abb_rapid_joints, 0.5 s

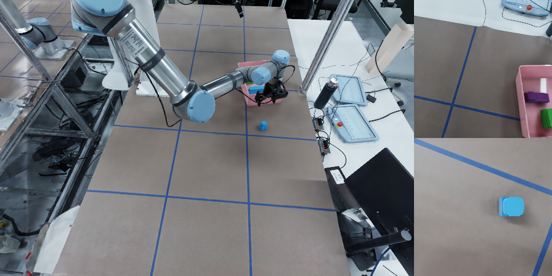R joints 55 -43 65 -83 124 115, 695 -261 118, 0 0 -100, -94 -33 0, 87. L joints -48 -127 -126 -64 -98 -68, 523 248 369, 41 8 -91, 20 -98 0, 87. Camera 423 -1137 1021, -4 56 -83, 100 8 0
T_ROB_R: MoveAbsJ [54.7,-42.6,65.3,-83.4,124.2,115.2], vmax, fine, tool0;
T_ROB_R: g_MoveTo 87.3;
T_ROB_L: MoveAbsJ [-47.5,-126.5,-125.9,-64.0,-98.3,-68.1], vmax, fine, tool0;
T_ROB_L: g_MoveTo 87.5;

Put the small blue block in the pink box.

T_ROB_R: MoveAbsJ [56.4,-49.7,67.6,-79.7,125.0,111.4], vmax, fine, tool0;
T_ROB_R: g_MoveTo 87.2;
T_ROB_L: g_MoveTo 87.4;
